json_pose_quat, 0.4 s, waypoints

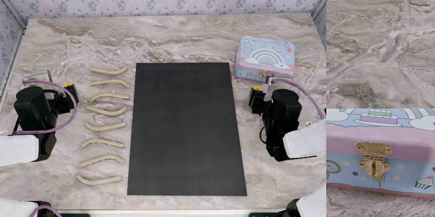R 382 -304 49, 90 -15 -42, -15 -99 5, 43. L 375 351 81, 87 25 -42, 25 -97 -7, 93. Camera 1 -1 704, 44 2 -90, 0 -100 -2
{"right": {"position": [0.382, -0.304, 0.049], "rotation": [0.059, 0.840, -0.049, 0.537], "gripper": 0.043}, "left": {"position": [0.375, 0.351, 0.081], "rotation": [0.095, -0.837, -0.088, -0.531], "gripper": 0.093}}

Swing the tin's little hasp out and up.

{"right": {"position": [0.396, -0.299, 0.055], "rotation": [0.081, 0.800, -0.097, 0.586], "gripper": 0.033}}
